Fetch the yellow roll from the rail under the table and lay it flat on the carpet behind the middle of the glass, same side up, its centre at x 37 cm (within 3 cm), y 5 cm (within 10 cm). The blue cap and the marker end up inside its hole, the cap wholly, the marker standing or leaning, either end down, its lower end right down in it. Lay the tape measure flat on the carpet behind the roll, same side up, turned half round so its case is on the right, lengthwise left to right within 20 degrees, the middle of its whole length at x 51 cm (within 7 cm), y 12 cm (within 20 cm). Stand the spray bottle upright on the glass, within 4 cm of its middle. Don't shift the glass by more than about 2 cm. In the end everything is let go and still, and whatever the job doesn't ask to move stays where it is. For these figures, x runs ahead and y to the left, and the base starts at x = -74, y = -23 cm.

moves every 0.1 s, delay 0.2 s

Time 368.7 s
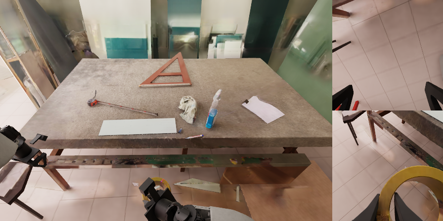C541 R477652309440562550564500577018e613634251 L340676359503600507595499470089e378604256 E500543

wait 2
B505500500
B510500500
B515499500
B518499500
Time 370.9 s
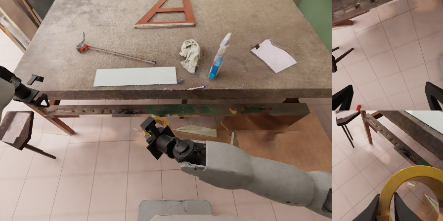C560 R482650308439562550563500578018e619632251 L345674357503600507596499471089e384602254 E500561

B520498500
B520498500
B520498500
B520498500
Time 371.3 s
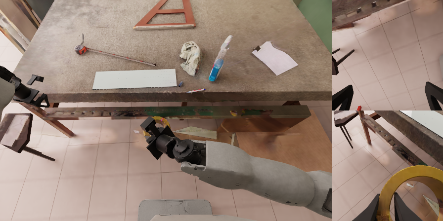C560 R481652305440562551564500576018e616634246 L345676356503600507595499469089e382604253 E500561

B520498500
B520498500
B520498500
B520497500
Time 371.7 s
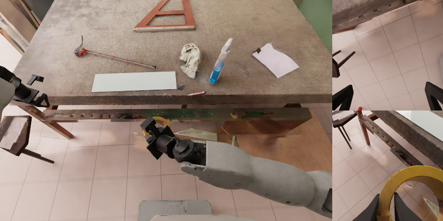C560 R481650308439562550564500577018e617632250 L344674358503600507595499470089e382602255 E500561

B520497500
B520497500
B520498500
B520498500
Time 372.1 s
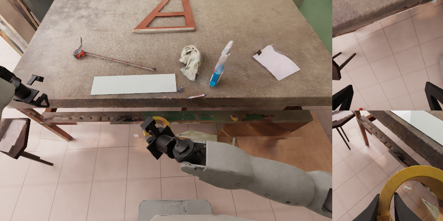C561 R482650307440562550564500577018e617631248 L345674357503600507595499469089e383601254 E500561

B519498500
B519498500
B519498500
B520498500
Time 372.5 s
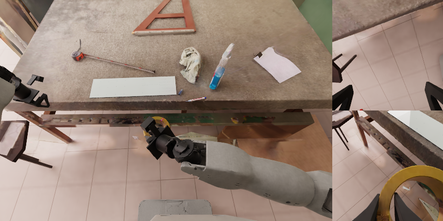C560 R480650307439562550564500577018e616632249 L343674356503600507595499470089e382601253 E500561

B520498500
B520498500
B520498500
B520498500
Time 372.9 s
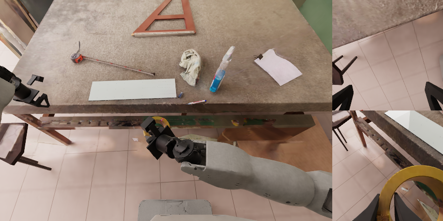C560 R486649311440562550564500577018e622631252 L349674361503600507595499470089e387601258 E500561

B520498500
B520497500
B520497500
B520497500
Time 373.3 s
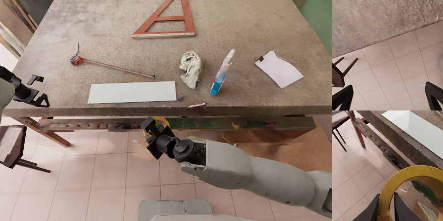C560 R486647308440562550564500577018e622628249 L350671358503600507595499470089e387598255 E500561

B520498500
B520498500
B520498500
B520498500
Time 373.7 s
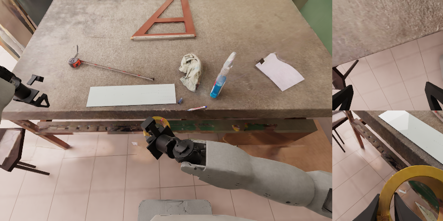C561 R482649304439562550564500577018e618630246 L345673353503600507595499470089e384600250 E500561

B520498500
B520498500
B520498500
B520498500
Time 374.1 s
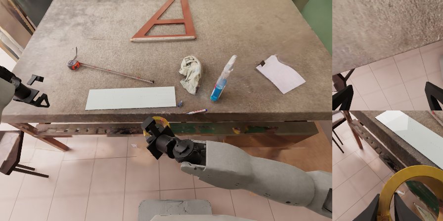C561 R481649308440562550564500577018e617630249 L345673358503600507595499470089e382600255 E500561

B520498500
B520498500
B520497500
B520497500
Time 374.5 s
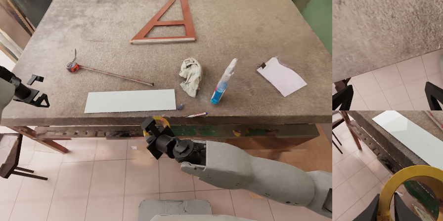C560 R477648307440562550564500577018e613630248 L341672357503600507595499469089e378600254 E500561

B520497500
B520498500
B520498500
B520498500
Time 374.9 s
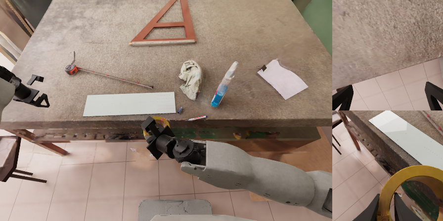C560 R480644309440562550564500577018e616626250 L344668358503600507595499470089e382596256 E500561

B520498500
B520498500
B520498500
B520498500
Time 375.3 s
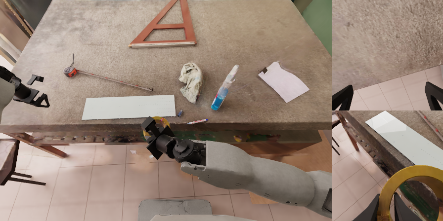C561 R483651307440562550564500577018e619633249 L347676357503600507595499470089e384603254 E500561

B520498500
B520498500
B520498500
B520497500
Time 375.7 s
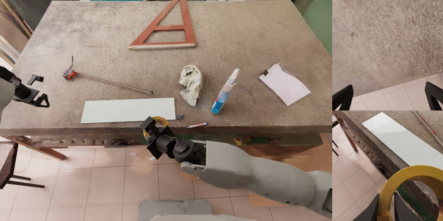C560 R481648308440562550564500577018e616629248 L344672359503600507595499469089e382599255 E500561

B520497500
B520497500
B520498500
B520498500
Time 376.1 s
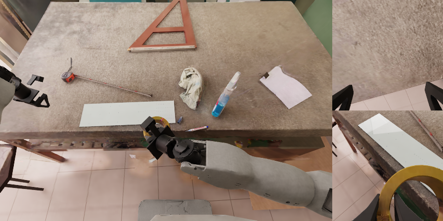C560 R481649310440562551564500577018e616631250 L345674360503600507595499469089e382601257 E500561

B520498500
B520498500
B520498500
B520498500
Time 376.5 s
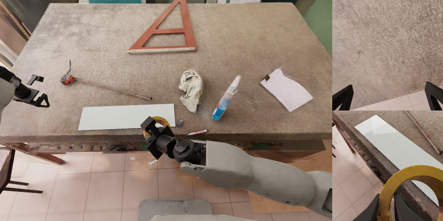C560 R480650309439562550564500577018e616632251 L343674358503600507595499470089e382602256 E500561

B520498500
B520498500
B520498500
B520498500
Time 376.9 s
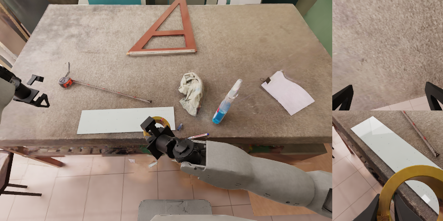C561 R483650307440562551564500576018e619632247 L347675358503600507595499469089e384602254 E500561

B520497500
B520497500
B520497500
B520498500
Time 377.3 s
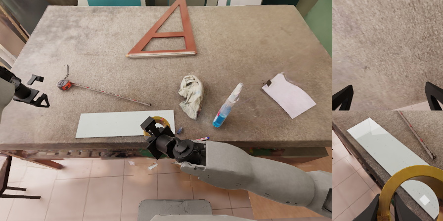C561 R483649307439562550564500577018e619631249 L346674357503600507595499470089e384601254 E500561

B520498500
B519498500
B519498500
B519498500
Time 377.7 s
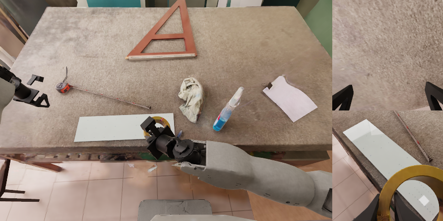C560 R479650309440562550564500577018e615632250 L342674359503600507595499470089e380602256 E500561

B520498500
B520498500
B520498500
B520498500
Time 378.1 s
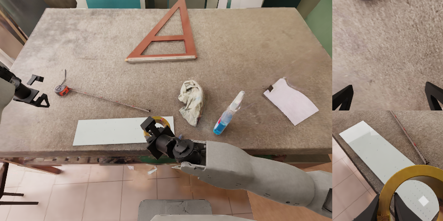C561 R483650306440562551565500576018e618632246 L347675357503600507595499469089e384602254 E500561

B520498500
B520497500
B520497500
B520497500
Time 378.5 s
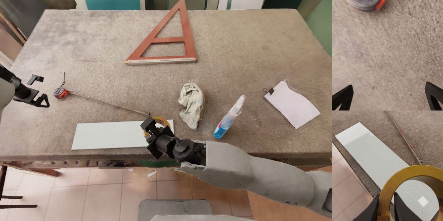C560 R480649307440562550564500577018e616631249 L343673357503600507595499470089e381601254 E500561

B520498500
B520498500
B520498500
B520498500
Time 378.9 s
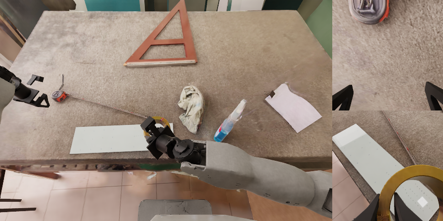C560 R481650307439562550563500577018e617632249 L344675356503600507596499470089e382602253 E500561

B520498500
B520498500
B520498500
B520498500
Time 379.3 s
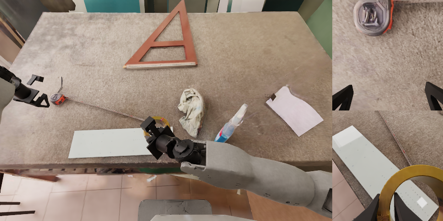C561 R482650301439562550564500577018e617632243 L345675351503600507595499470089e383602248 E500561

B520498500
B520498500
B520497500
B520497500
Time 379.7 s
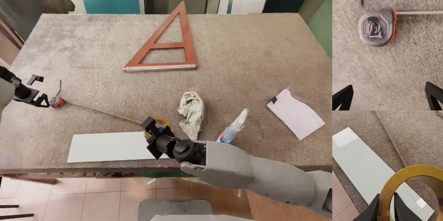C560 R481646306440562551564500577018e617628246 L345671357503600507595499469089e382598254 E500561

B520497500
B520498500
B520498500
B520498500
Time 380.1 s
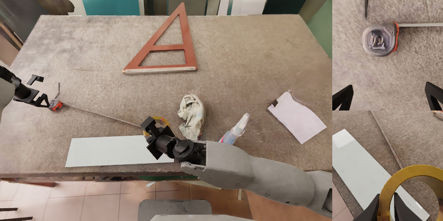C561 R484650305440562550564500577018e620631247 L347674356503600507595499470089e385601253 E500561

B520498500
B520498500
B520498500
B520498500
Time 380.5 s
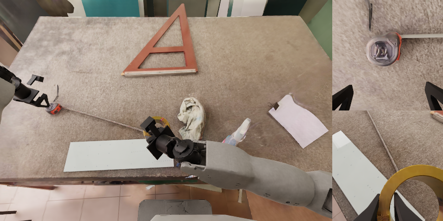C561 R481650307440562550564500577018e616632248 L344674358503600507595499470089e382602255 E500561

B520498500
B520498500
B515498500
B510498500
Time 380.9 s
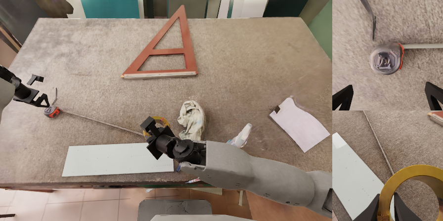C561 R482649307439562550564500577018e618631248 L345673356503600507595499470089e383601253 E500561

B505498500
hold
hold
hold
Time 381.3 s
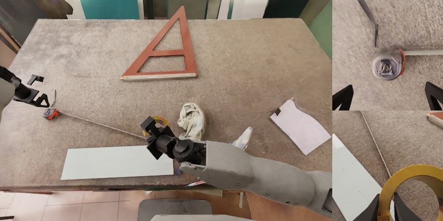C560 R480646308440562550564500577018e615628250 L343671358503600507595499470089e381598255 E500561

L499511496
L497523491499500500500
L497538488
L501547488
L506544494
